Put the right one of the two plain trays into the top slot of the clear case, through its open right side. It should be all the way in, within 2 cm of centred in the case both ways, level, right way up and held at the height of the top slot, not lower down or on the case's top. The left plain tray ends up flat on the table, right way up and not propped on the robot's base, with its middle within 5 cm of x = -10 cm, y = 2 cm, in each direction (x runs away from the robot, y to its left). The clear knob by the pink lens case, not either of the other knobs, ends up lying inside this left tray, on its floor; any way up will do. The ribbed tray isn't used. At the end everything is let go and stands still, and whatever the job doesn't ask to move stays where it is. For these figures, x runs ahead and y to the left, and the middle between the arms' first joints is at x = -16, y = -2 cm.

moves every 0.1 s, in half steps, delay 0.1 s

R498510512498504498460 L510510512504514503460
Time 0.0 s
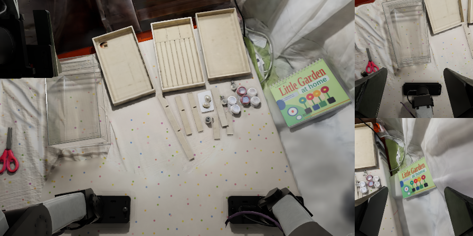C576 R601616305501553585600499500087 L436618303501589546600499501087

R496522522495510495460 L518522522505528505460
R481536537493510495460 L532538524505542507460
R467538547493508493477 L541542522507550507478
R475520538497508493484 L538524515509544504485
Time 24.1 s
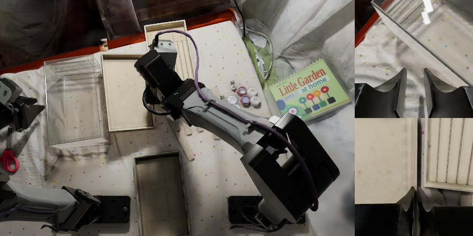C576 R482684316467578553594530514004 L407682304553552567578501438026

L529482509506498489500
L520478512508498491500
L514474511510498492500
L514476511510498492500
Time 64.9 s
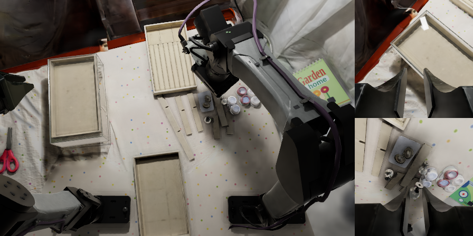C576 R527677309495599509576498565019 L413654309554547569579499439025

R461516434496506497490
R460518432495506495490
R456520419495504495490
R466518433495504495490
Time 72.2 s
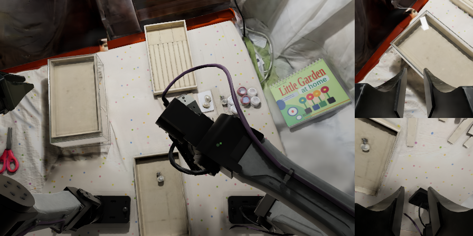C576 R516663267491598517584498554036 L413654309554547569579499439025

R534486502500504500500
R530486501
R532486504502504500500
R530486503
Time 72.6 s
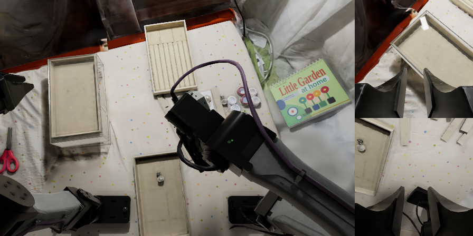C576 R519661268491598518586498551036 L413654309554547569579499439025

R526488501500502500500
R523490498
R517492497
R515492497
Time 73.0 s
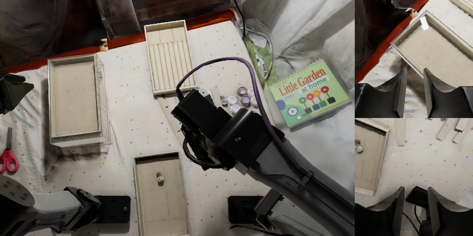C576 R520661269491598518587498549036 L413654309554547569579499439025

R515494497
R515494497
R511494496
R507496495
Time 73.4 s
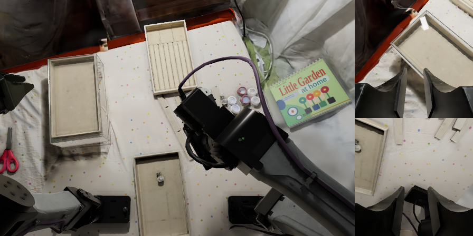C576 R522660269491598519587498550036 L413654309554547569579499439025

R503500496
hold
hold
hold
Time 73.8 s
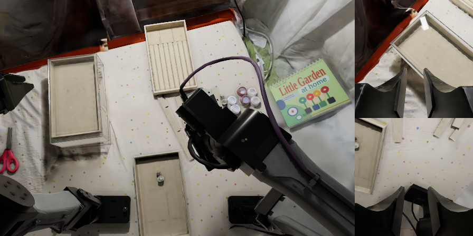C576 R523660269492598519586498550036 L413654309554547569579499439025

hold
hold
hold
hold
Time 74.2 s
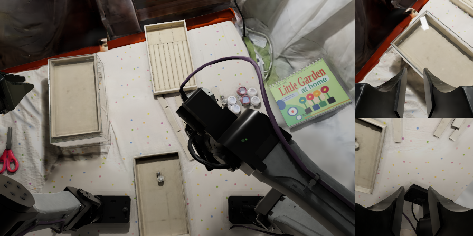C576 R523660269492598519586498550036 L413654309554547569579499439025

hold
hold
hold
hold
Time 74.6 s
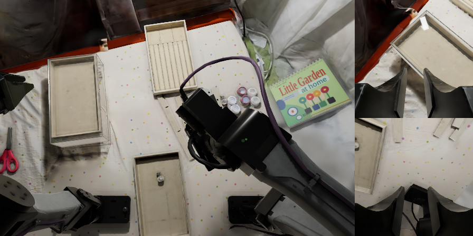C576 R523660269492598519586498550036 L413654309554547569579499439025

hold
hold
hold
hold
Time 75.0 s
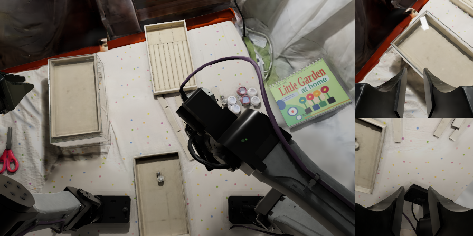C576 R523660269492598518586498550036 L413654309554547569579499439025

done
